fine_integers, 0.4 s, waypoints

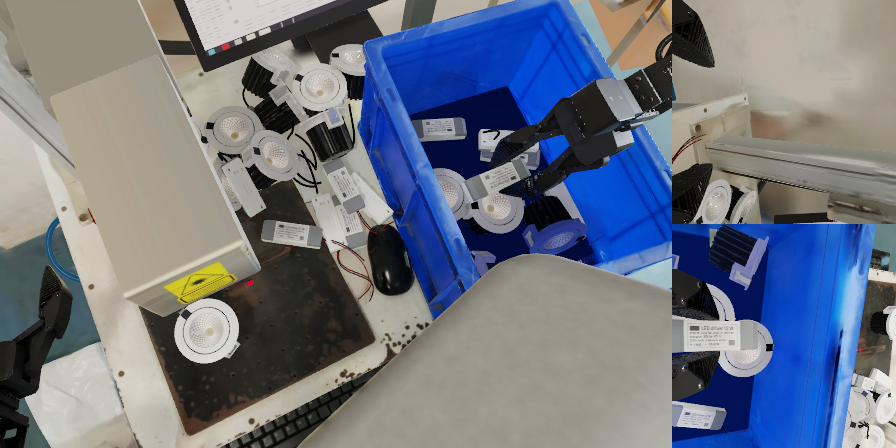R 320 -291 136, 13 56 -82, 99 -4 14, 28. L 481 339 151, 93 -25 -28, -25 -97 2, 92. Camera 157 41 817, 28 -14 -95, -44 -90 0
32005,-29057,13573,-19197,-19338,-7427,2813,48083,33863,15074,23736,-2808,17681,9240

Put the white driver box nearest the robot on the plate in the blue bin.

29865,-29955,10790,-19230,-19282,-7177,1426,48083,33863,15074,23736,-2808,17681,9240
